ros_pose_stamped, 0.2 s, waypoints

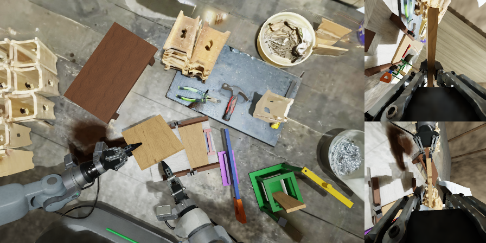R 331 -22 322, 47 71 -52, 43 33 84, 36. L 353 86 270, 78 -61 -15, 42 34 84, 12. Camera 423 -39 1003, 8 4 -100, 41 -91 0
right_pose: {position: {x: 0.3314, y: -0.0219, z: 0.3225}, orientation: {x: 0.325, y: 0.808, z: 0.481, w: 0.100}}
right_gripper: {position: 0.0356}
left_pose: {position: {x: 0.3535, y: 0.0856, z: 0.2698}, orientation: {x: 0.564, y: 0.505, z: 0.113, w: 0.644}}
left_gripper: {position: 0.0120}

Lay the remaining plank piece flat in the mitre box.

right_pose: {position: {x: 0.3429, y: -0.0049, z: 0.3116}, orientation: {x: 0.321, y: 0.809, z: 0.481, w: 0.102}}
right_gripper: {position: 0.0359}
left_pose: {position: {x: 0.3535, y: 0.0856, z: 0.2699}, orientation: {x: 0.562, y: 0.505, z: 0.113, w: 0.646}}
left_gripper: {position: 0.0000}
